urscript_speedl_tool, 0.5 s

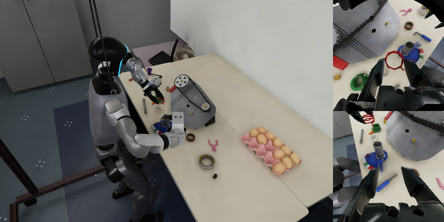R 39 776 733, -5 54 84, 100 5 2, 47. L -37 756 915, 65 70 -29, -42 1 -91, 42. Camera 863, 0 67 74, 100 0 0

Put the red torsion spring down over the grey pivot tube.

speedl(in_tool([-0.034, 0.011, -0.014, -0.16, -0.08, 0.06]), a=5) # right
rq_move(104) # right
speedl(in_tool([0.036, 0.089, 0.074, -0.26, -0.05, 0.24]), a=5) # left
rq_move(255) # left
